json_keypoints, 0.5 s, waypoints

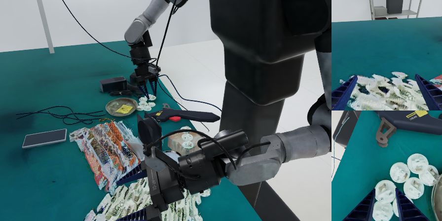R 188 -419 24, -17 47 -87, 94 34 0, 37. L 442 210 125, 95 -16 -28, -17 -99 1, 103. Camera 465 609 611, -27 -80 -53, -95 32 0
{"right": {"points": [208.8, -474.5, 127.8, 161.4, -428.2, 23.8, 214.9, -408.9, 23.6]}, "left": {"points": [328.5, 229.2, 158.8, 431.8, 148.9, 126.0, 452.2, 270.6, 124.3]}}

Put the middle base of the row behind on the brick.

{"right": {"points": [170.2, -381.9, 241.3, 123.8, -338.6, 136.5, 169.0, -318.1, 136.7]}}
